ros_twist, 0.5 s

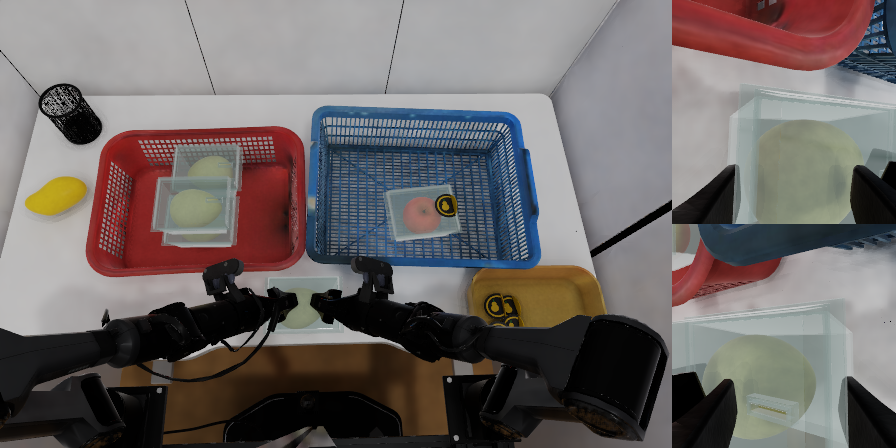R 169 -42 91, 38 59 -72, -1 -77 -64, 53. L 170 49 91, 35 -57 -75, 3 -79 61, 56. Camera -21 -21 902, 39 -4 -92, -3 -100 3

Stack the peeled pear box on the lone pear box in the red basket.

right_twist: {linear: {x: 0.001, y: -0.001, z: 0.033}, angular: {x: 0.00, y: 0.00, z: 0.00}}
right_gripper: {position: 0.051}
left_twist: {linear: {x: 0.001, y: 0.002, z: 0.035}, angular: {x: 0.00, y: 0.00, z: 0.00}}
left_gripper: {position: 0.052}
